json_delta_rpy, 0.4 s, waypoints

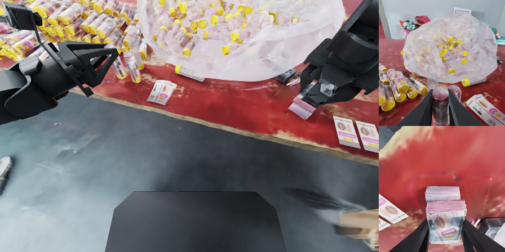R 439 -237 30, 9 -10 -99, 74 68 0, 39. L 513 189 79, 70 -71 0, -71 -70 2, 19. Base. Camera 219 25 274, 51 0 -86, 0 -100 1

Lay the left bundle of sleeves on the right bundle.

{"right": {"position": {"x": 0.0, "y": -0.2, "z": 0.0}, "grip": 0.00}, "left": {"position": {"x": -0.5, "y": 6.3, "z": -13.9}, "rotation": {"roll": -0.7, "pitch": -1.1, "yaw": 0.2}, "grip": 0.00}}
